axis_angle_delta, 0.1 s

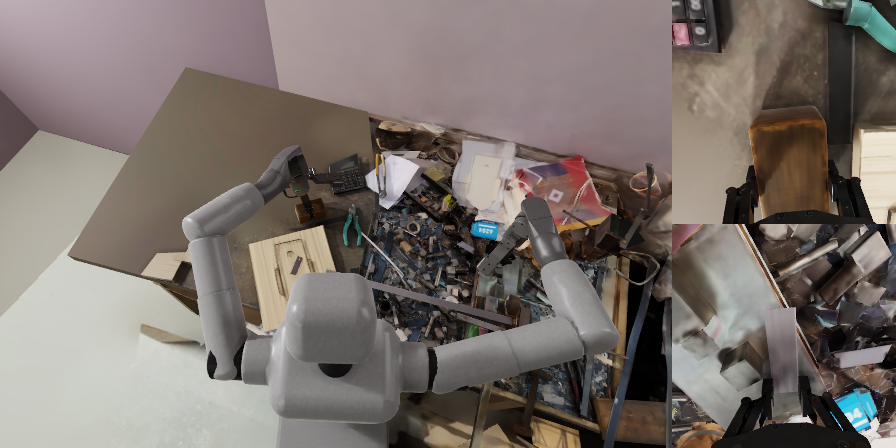R 380 -489 48, 1 0 -100, 66 75 0, 23. L 539 115 40, 6 -13 -99, -94 -35 -1, 56. Camera -120 -5 1155, 48 2 -88, 5 -100 0

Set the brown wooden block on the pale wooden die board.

right position: -0.1 -0.1 0.3; rotation: -0.69 0.71 0.13 0.1; gripper: 0.0
left position: 0.0 0.0 0.6; rotation: 0.89 -0.39 -0.24 0.1; gripper: 1.6
